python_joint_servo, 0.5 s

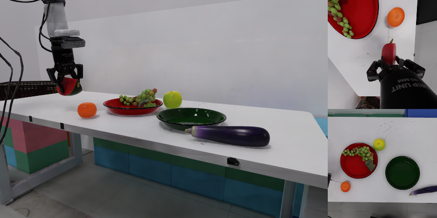R joints 94 43 111 -119 -53 -80 -38, 300 301 90, 10 10 -99, -95 -27 -12, 56. Camera 99 -639 203, 57 79 -22, 81 -59 0
arm.servo_j([1.638, 0.756, 1.943, -2.072, -0.921, -1.402, -0.656])
arm.gripper.move(0.056)

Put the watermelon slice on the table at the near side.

arm.servo_j([1.739, 0.678, 1.849, -2.170, -0.892, -1.379, -0.674])
arm.gripper.move(0.016)
